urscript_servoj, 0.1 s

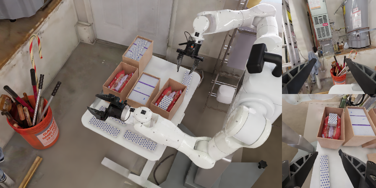R joints -26 -11 22 -117 33 25 65, 333 -148 171, 1 59 -81, 100 3 4, 57. L joints 77 -86 -90 -89 5 12 2, 642 249 201, 100 7 -1, 7 -98 -17, 84. Camera 144 737 1211, 26 -51 -82, -89 -45 0
servoj([-0.4609, -0.1890, 0.3764, -2.0369, 0.5824, 0.4331, 1.1302]) # right
rq_move(84) # right
servoj([1.3359, -1.4935, -1.5737, -1.5490, 0.0902, 0.2175, 0.0277]) # left
rq_move(0) # left

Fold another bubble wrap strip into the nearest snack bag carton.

servoj([-0.5391, -0.1163, 0.3164, -1.9146, 0.5340, 0.1910, 1.1517]) # right
rq_move(80) # right
